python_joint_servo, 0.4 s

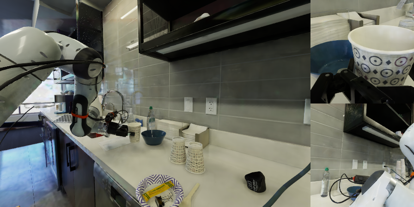R joints -4 36 47 -121 -105 79 -33, 593 152 106, 67 -72 -16, -73 -68 -2, 75. Camera 118 -462 346, 73 68 -8, 68 -73 0
arm.servo_j([-0.075, 0.636, 0.819, -2.120, -1.831, 1.373, -0.576])
arm.gripper.move(0.075)

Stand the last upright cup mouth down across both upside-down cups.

arm.servo_j([-0.107, 0.600, 0.838, -2.152, -1.821, 1.408, -0.607])
